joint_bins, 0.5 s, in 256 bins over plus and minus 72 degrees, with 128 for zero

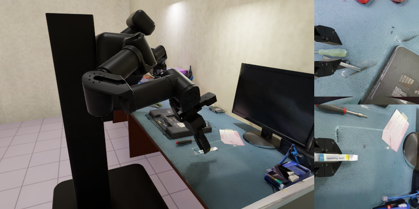R joints 62 -34 -58 -148 -86 68 -22, 217 -409 55, 43 0 -90, 0 -100 0, 17. L joints 67 106 58 -130 62 74 -23, 323 317 56, 1 -1 -100, -88 -47 0, 36. Camera -247 -1026 500, 36 88 -32, 93 -38 0

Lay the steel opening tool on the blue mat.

129 128 128 128 129 127 128 0 129 128 128 128 127 128 128 87
